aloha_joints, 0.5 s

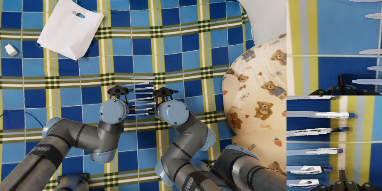R joints -44 -94 -142 -34 90 46, 340 -146 16, 1 0 -100, 0 -100 0, 0. L joints -109 -102 -131 -37 90 -20, 360 40 21, 1 0 -100, 0 -100 0, 1. Camera 355 -28 734, 10 -6 -99, -9 -100 5
[-1.903, -1.778, -2.282, -0.648, 1.576, -0.342, 0.01, -0.761, -1.635, -2.476, -0.597, 1.569, 0.799, 0.01]

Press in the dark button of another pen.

[-1.921, -1.796, -2.276, -0.639, 1.576, -0.360, 0.00, -0.751, -1.684, -2.421, -0.603, 1.570, 0.809, 0.00]
